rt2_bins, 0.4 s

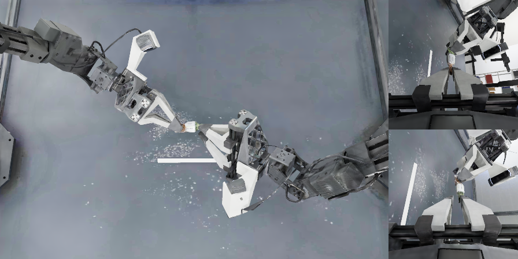R 38 -33 95, 51 80 -31, 49 3 87, 13. L 50 38 98, -52 -81 -29, -47 -1 88, 5. Camera -169 -9 788, 29 1 -96, 0 -100 -1

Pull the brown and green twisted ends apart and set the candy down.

0 127 128 128 128 128 128 204 128 128 128 128 128 128 255
